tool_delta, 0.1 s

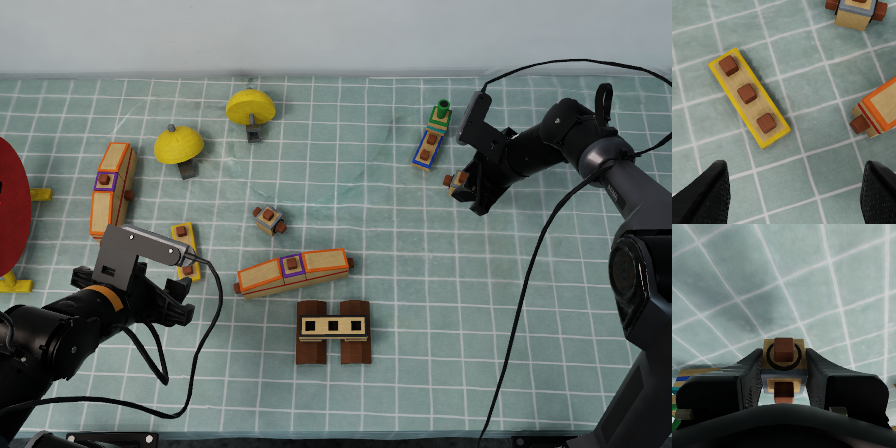R 195 802 416, -40 91 13, -42 -6 -91, 31. L -220 703 232, 19 82 54, 94 0 -34, 55. Camera 852, 0 92 40, 100 0 0

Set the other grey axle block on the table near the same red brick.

R464519506511509518469 L500500500500500500501
